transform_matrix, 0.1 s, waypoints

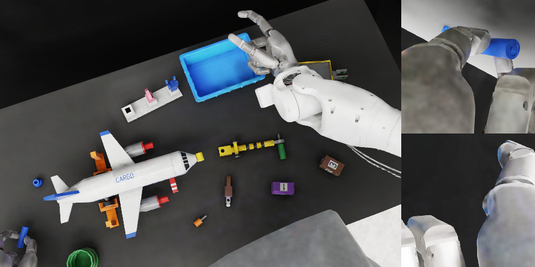R 606 -152 196, 63 78 7, -66 49 57, 94, tips -57 -47 197, -57 -158 195, -19 -80 96, 0 -82 92, 20 -88 81. L 353 488 32, 53 -29 -80, 50 87 1, 11, tips -38 91 191, -38 109 193, -17 78 100, 1 80 93, 21 83 84. Camera 256 60 998, 19 -7 -98, -35 -94 0
right matrix: -0.406 -0.665 0.627 0.606 0.402 0.486 0.776 -0.152 -0.820 0.567 0.070 0.196; gripper: 0.094; thumb: -0.057 -0.047 0.197; index: -0.057 -0.158 0.195; middle: -0.019 -0.080 0.096; ring: 0.000 -0.082 0.092; little: 0.020 -0.088 0.081
left matrix: -0.692 0.496 0.525 0.353 0.401 0.869 -0.292 0.488 -0.601 0.009 -0.799 0.032; gripper: 0.011; thumb: -0.038 0.091 0.191; index: -0.038 0.109 0.193; middle: -0.017 0.078 0.100; ring: 0.001 0.080 0.093; little: 0.021 0.083 0.084

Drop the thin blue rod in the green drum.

left matrix: -0.741 0.371 0.560 0.351 0.296 0.929 -0.224 0.528 -0.603 0.000 -0.798 0.083; gripper: 0.000
